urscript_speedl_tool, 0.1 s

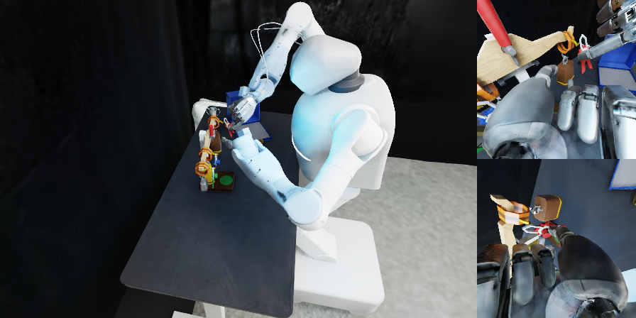R -34 745 1046, -68 72 13, 42 24 87, 16, tips -51 -81 195, -47 -103 195, -27 -76 98, -7 -80 92, 11 -87 83. L -46 761 959, -52 -5 85, 54 76 37, 39, tips -50 73 198, -49 120 198, -22 76 100, -3 78 94, 16 85 83. Camera 973, 0 67 74, 100 0 0

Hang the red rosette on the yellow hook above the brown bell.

speedl(in_tool([-0.004, -0.004, 0.010, 0.00, 0.00, 0.00]), a=5) # right
rq_move(255) # right
set_thumb([0.000, 0.000, 0.000]) # right
set_index([0.000, 0.000, 0.000]) # right
set_middle([0.000, 0.000, 0.000]) # right
set_ring([0.000, 0.000, 0.000]) # right
set_little([0.000, 0.000, 0.000]) # right
speedl(in_tool([0.000, 0.000, 0.000, 0.00, 0.00, 0.00]), a=5) # left
rq_move(148) # left
set_thumb([0.000, 0.000, 0.000]) # left
set_index([0.000, 0.000, 0.000]) # left
set_middle([0.000, 0.000, 0.000]) # left
set_ring([0.000, 0.000, 0.000]) # left
set_little([0.000, 0.000, 0.000]) # left
